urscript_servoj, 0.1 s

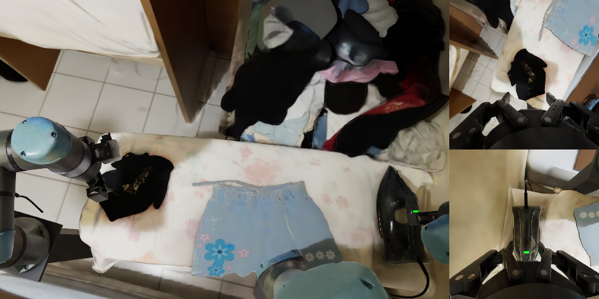R joints 38 -93 128 -127 -90 -68, 351 -629 107, 0 0 -100, -29 96 0, 62. L joints 23 -116 135 -109 -90 -190, 235 190 164, 0 1 -100, -83 -56 -1, 88. Camera 161 -147 984, 26 7 -96, 27 -96 0
servoj([0.6631, -1.6149, 2.2382, -2.2112, -1.5731, -1.1887]) # right
rq_move(75) # right
servoj([0.4085, -2.0297, 2.3541, -1.8952, -1.5659, -3.3156]) # left
rq_move(0) # left

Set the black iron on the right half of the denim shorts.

servoj([0.6640, -1.5975, 2.2551, -2.2446, -1.5718, -1.1890]) # right
rq_move(76) # right
rq_move(1) # left
